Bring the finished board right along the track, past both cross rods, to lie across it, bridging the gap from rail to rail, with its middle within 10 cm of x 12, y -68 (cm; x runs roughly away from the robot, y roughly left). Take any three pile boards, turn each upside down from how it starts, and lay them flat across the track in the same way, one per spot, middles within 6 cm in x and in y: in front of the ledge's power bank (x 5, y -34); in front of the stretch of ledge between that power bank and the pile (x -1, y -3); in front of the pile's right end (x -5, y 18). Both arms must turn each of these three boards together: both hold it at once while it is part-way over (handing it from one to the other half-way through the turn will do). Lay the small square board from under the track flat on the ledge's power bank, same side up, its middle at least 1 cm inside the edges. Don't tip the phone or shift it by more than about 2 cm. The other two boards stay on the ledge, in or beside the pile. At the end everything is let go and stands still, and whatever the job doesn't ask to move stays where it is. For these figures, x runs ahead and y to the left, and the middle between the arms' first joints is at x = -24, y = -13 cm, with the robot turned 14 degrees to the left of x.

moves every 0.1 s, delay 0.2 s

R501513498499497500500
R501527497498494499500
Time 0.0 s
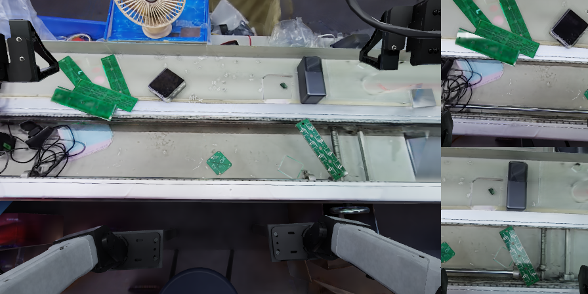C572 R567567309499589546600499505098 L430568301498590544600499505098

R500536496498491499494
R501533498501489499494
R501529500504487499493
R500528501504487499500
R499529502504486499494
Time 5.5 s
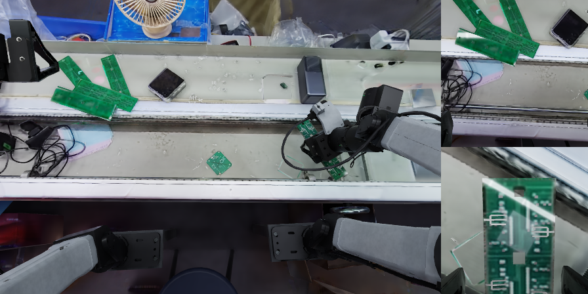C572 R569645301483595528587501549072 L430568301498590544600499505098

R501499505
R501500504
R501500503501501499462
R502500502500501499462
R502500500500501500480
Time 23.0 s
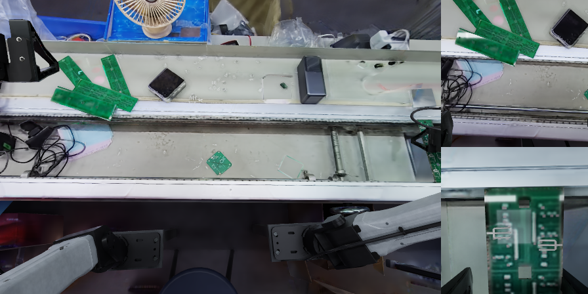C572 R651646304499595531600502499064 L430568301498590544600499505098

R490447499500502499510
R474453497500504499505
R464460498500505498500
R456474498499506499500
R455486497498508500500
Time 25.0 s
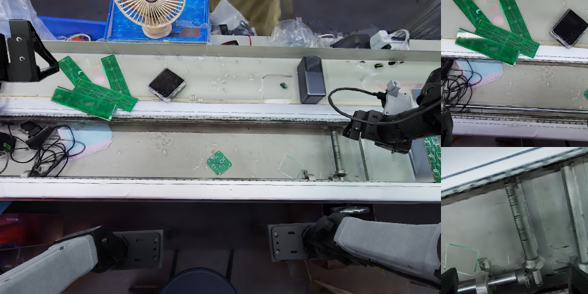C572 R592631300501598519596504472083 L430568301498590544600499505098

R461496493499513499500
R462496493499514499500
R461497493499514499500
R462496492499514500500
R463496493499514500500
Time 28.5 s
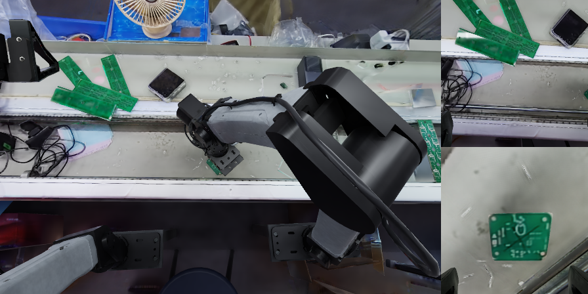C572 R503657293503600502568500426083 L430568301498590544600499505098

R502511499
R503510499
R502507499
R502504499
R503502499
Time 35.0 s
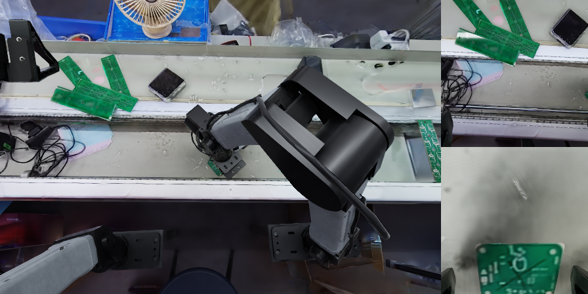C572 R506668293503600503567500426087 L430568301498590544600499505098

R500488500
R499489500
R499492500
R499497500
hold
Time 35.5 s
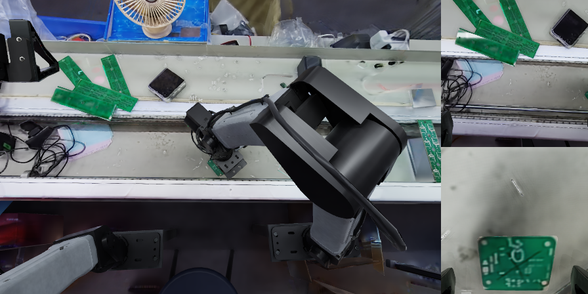C572 R506665293503600503567500426087 L430568301498590544600499505098

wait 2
R501505500500502500500
R503509499499503499500
R503509499
R504513499499503499500
R505516498499503499500
R505516498499503499500
R504517498
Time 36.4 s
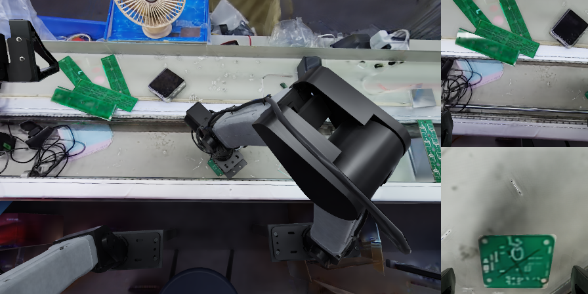C572 R506665293503600503566500425087 L430568301498590544600499505098

R504518498
R504519498
R504520498
R504516498
R504514498
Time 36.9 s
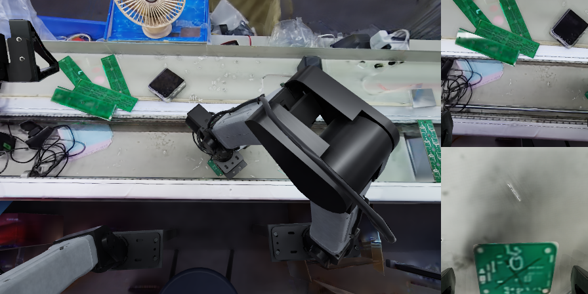C572 R507667293504600502566500424087 L430568301498590544600499505098

R504511498
R504511498
R504511497499502499495
R504511497499502499495
R504509497499501499492
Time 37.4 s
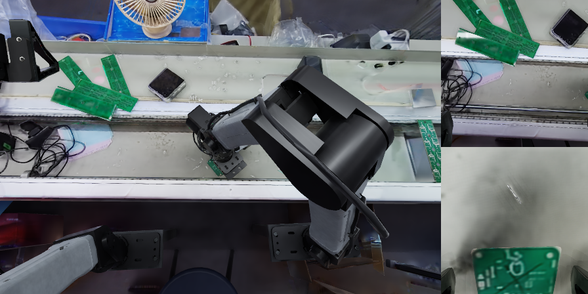C572 R507669293503600503565500424086 L430568301498590544600499505098

R502505499500501500492
R501504499500500500492
R501504499500500500492
R501504499500500500492
R501504499500500500492
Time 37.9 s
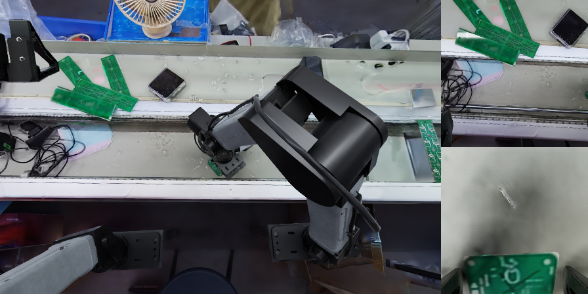C572 R507670293504600502565499424075 L430568301498590544600499505098

R501504499500500500492
R501504499500500500492
R501504499500500500492
R501503499500500500495
R502504499500500500492
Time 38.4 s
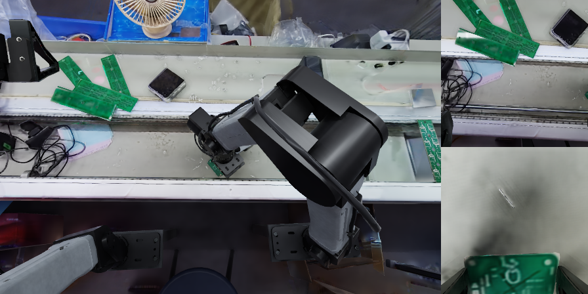C572 R507670293504600502565499424064 L430568301498590544600499505098

R502504498499500499492
R503504497499500499492
R503505496499500499492
R504505496499500499493
R504505495499500498495
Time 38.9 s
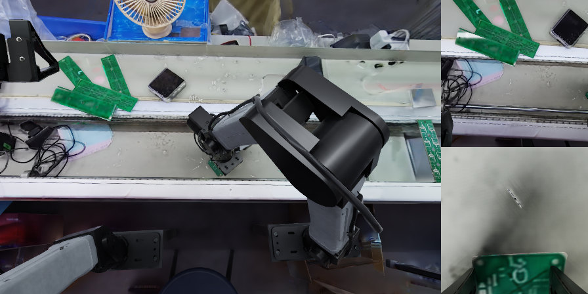C572 R507670294503600503564501423053 L430568301498590544600499505098

R505505494
R505505494
R505505494
R505505494
R505505494
R505505494
R505505494
R505505494
R505505494
R505505494
R505505494
R505505494
R504501496499500499500
R502497498
R500487498500497500500
R499478498500494500500
R499465497500489499505
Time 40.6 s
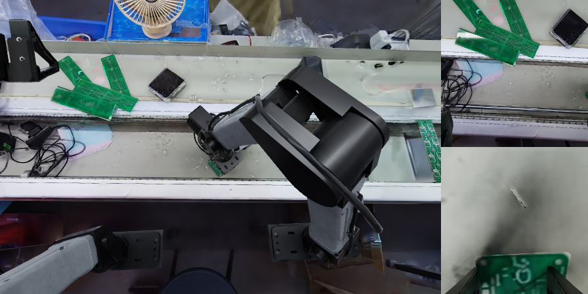C572 R506670294502600504564501423049 L430568301498590544600499505098

R497454497501484500505
R496458498501478500506
R496466499502474499500
R496478499501470499500
R496483499502469499500
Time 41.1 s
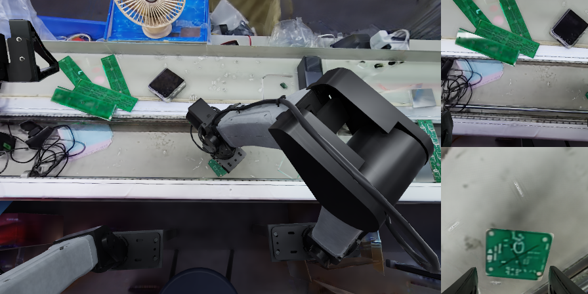C572 R507659293502600504573501432054 L430568301498590544600499505098

R494484501503468500500
R493485502503467500500
R493486501503467500506
R494488500503467500506
R494489501504467501506
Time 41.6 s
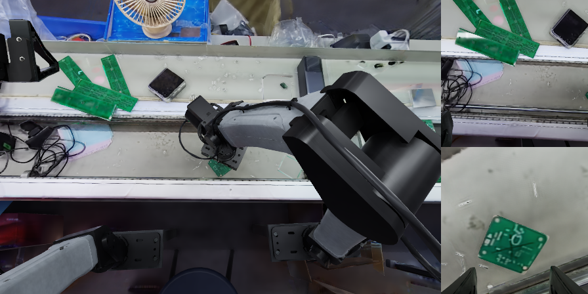C572 R507656293502600505590500456055 L430568301498590544600499505098

R494489501504467501500
R493491502504467502505
R491491504504467502500
R490492504504467503506
R490493504504467503500
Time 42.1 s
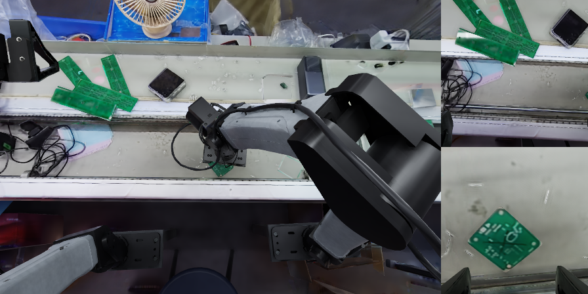C572 R508656292502600505600498494065 L430568301498590544600499505098

R490494504504467503506
R489495504504467504500
R489497504504467504505
R489500504504467504500
R489503504503472504506
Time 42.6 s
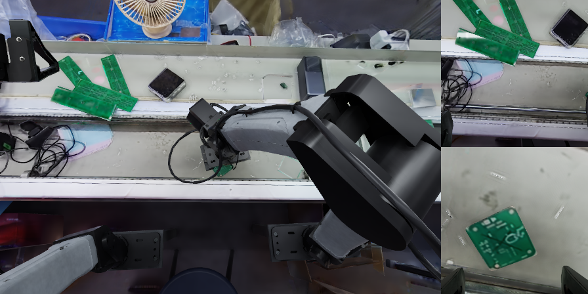C572 R507657292501600506595497530073 L430568301498590544600499505098

R489504504503478504505
R490506503502483504500
R492508501501486503500
R493509501501487502500
R492508502501488503500
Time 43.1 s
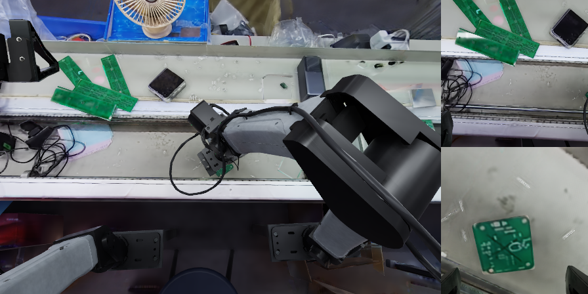C572 R506659292497600508584498554079 L430568301498590544600499505098

R493506502501490503500
R493503502501493503500
R493501502501495503500
R494500502501496503500
R494500501500497502500
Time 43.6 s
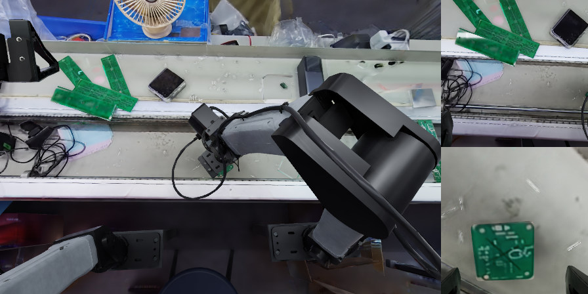C572 R506662292497600508579498562079 L430568301498590544600499505098

R495500500500497502500
R495499500
R496499501
R497499501
R498499501
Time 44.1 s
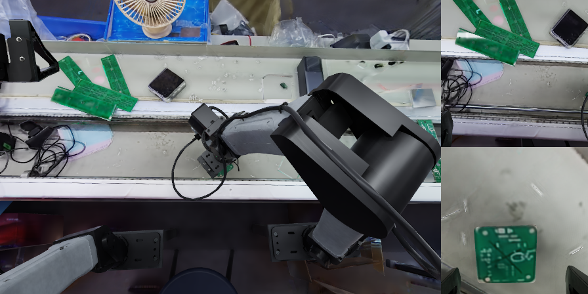C572 R505662292495600508577498564079 L430568301498590544600499505098

hold
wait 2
R498506500
R497512500500501500500
R497511500
R497512500
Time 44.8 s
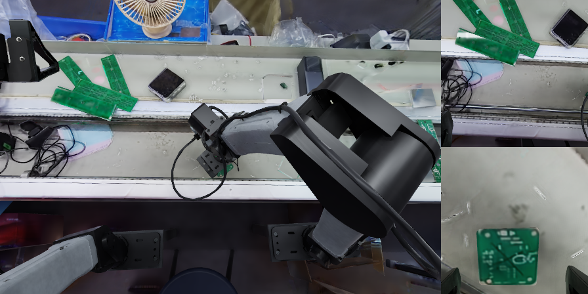C572 R504662293494599508577499564079 L430568301498590544600499505098

R496510501500502500500
R495511501
R496508500
R495505501
R495505501
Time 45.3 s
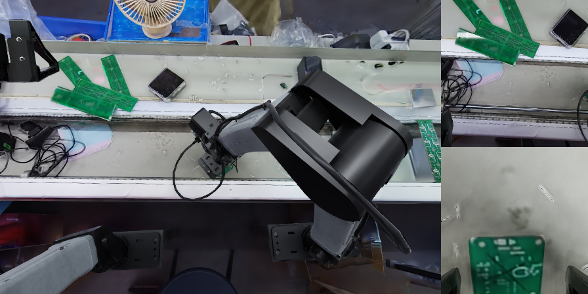C572 R505667292496600507577499564079 L430568301498590544600499505098

R496505501
R497507500
R498508499
R498506499
R498504499
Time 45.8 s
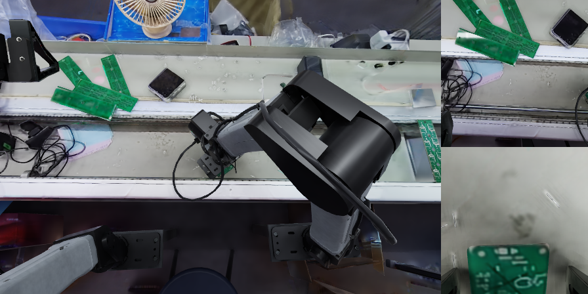C572 R504670292495600507577499564079 L430568301498590544600499505098

R499504498
R500504498
R500504498500502499495
R500504498500502499495
R501504498500502499492
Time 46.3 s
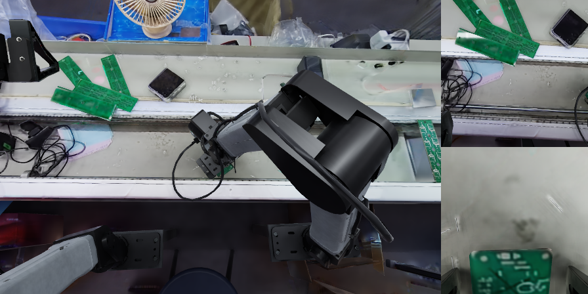C572 R503670293494600508577500564078 L430568301498590544600499505098

R502504499500501499492
R502504499500501499492
R503504498500501499492
R504504498499501499492
R504504497499501498492
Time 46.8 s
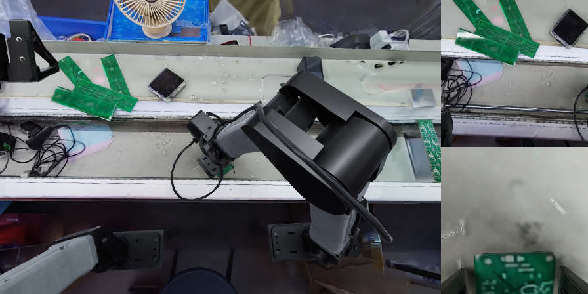C572 R503670293493599508577500563067 L430568301498590544600499505098

R504504497499501498492
R505504497499500498492
R505504497499500498492
R505504497499500498495
R505504497499500498495
